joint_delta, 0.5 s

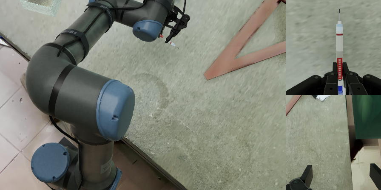R joints -73 -53 -113 -77 81 14, 371 -320 410, 47 -2 -88, -1 -100 2, 88. L joints -72 -109 -104 -57 90 -254, 579 306 88, 0 0 -100, -100 -4 0, 10. Camera 85 -34 1262, 22 19 -96, 64 -77 0

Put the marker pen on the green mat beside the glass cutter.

L528536452527492527491
